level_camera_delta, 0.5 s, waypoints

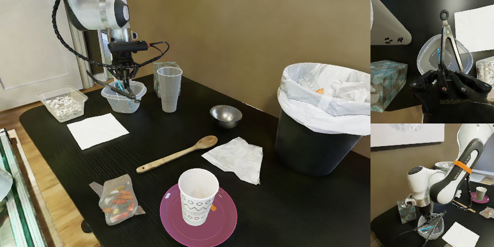R -224 402 868, 7 99 -12, -88 1 -47, 10. Camera 498, 3 56 83, 100 -5 0

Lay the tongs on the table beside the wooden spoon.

R497452499501502501490
